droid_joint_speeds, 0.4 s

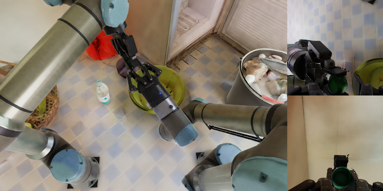R joints 125 -93 146 -249 -91 0, 287 51 447, 79 55 26, -57 82 0, 32. L joints 52 -96 83 -64 -126 22, 288 52 446, -50 -34 -80, 65 45 -60, 53. Camera -120 28 918, 50 -2 -86, -4 -100 0

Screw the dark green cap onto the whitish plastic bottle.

[0.00, 0.00, 0.00, 0.00, 0.00, 0.00, 1.00, 0.00, 0.00, 0.01, -0.01, 0.00, -0.01, 0.86]
